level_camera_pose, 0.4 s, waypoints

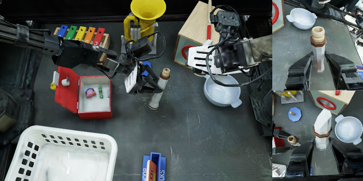R 179 559 353, -12 89 45, 99 15 -4, 32. L 67 642 337, 87 46 -18, 2 -40 -92, 24. Camera 770, 0 89 45, 100 1 0
R545640338488589545599515496032 L517660334587546482502460408024

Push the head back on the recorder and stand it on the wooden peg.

R543635341483590540598519497000 L522660330587544481503455411000
